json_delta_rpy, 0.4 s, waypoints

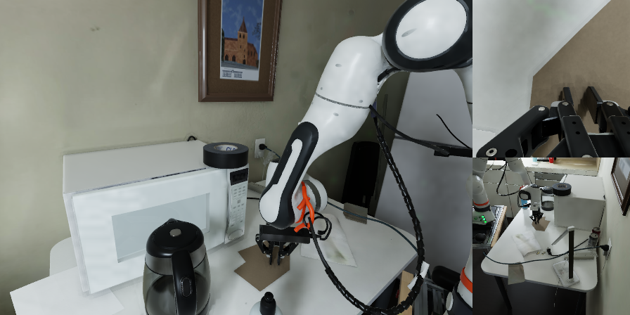R 451 -28 16, -1 0 -100, 85 53 -1, 22. Camera 191 545 551, 58 -76 -30, -79 -61 4

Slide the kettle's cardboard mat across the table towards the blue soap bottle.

{"arm": {"position": {"x": 27.5, "y": -27.1, "z": 18.0}, "rotation": {"roll": 0.1, "pitch": -0.5, "yaw": -18.5}, "grip": 0.48}}
